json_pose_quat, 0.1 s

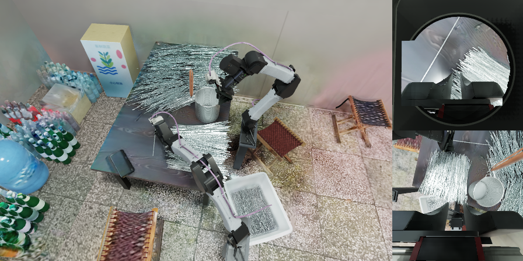R 193 -239 800, 59 22 -78, 34 -94 0, 39. L 447 -118 557, 41 -63 -66, -72 -67 19, 20. Camera 148 500 1594, 12 -56 -82, -98 -21 0
{"right": {"position": [0.193, -0.239, 0.800], "rotation": [0.057, -0.928, -0.165, -0.330], "gripper": 0.039}, "left": {"position": [0.447, -0.118, 0.557], "rotation": [0.241, 0.851, -0.326, 0.334], "gripper": 0.020}}

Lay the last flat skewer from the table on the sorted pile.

{"right": {"rotation": [0.058, -0.928, -0.164, -0.330], "gripper": 0.040}, "left": {"position": [0.513, -0.126, 0.572], "rotation": [0.337, 0.719, -0.457, 0.402], "gripper": 0.021}}
